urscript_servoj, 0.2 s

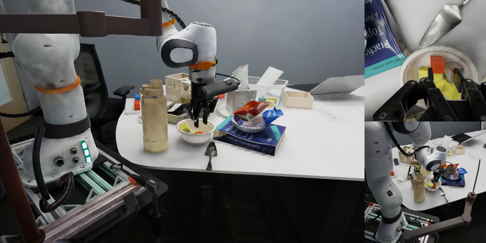R joints -36 6 10 -152 14 162 -114, 399 -182 91, 10 6 -99, -96 27 -8, 36. Camera -233 -663 442, 68 62 -40, 67 -74 0
servoj([-0.6218, 0.1099, 0.1807, -2.6502, 0.2380, 2.8208, -1.9866])
rq_move(149)

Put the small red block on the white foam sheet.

servoj([-0.6837, 0.2213, 0.2108, -2.5684, 0.3641, 2.7819, -2.1530])
